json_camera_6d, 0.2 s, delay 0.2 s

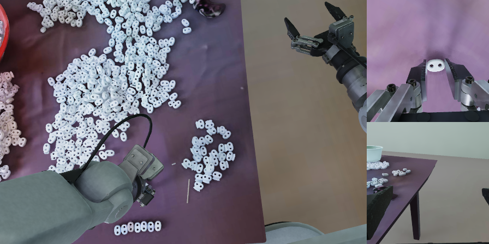R 271 -250 909, -39 -79 47, 92 -39 10, 100. L -90 147 946, 12 14 98, 74 64 -18, 21. Camera 965, 0 -27 -96
{"right": {"position": [0.271, -0.250, 0.909], "rotation": [-0.104, -0.470, -0.877, 0.916, -0.389, 0.100], "gripper": 0.100}, "left": {"position": [-0.090, 0.147, 0.946], "rotation": [0.658, -0.753, 0.024, 0.744, 0.644, -0.180], "gripper": 0.021}}

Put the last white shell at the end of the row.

{"right": {"position": [0.271, -0.250, 0.909], "rotation": [-0.104, -0.470, -0.877, 0.916, -0.389, 0.100], "gripper": 0.100}, "left": {"position": [-0.093, 0.145, 0.930], "rotation": [0.660, -0.751, 0.025, 0.742, 0.646, -0.179], "gripper": 0.006}}
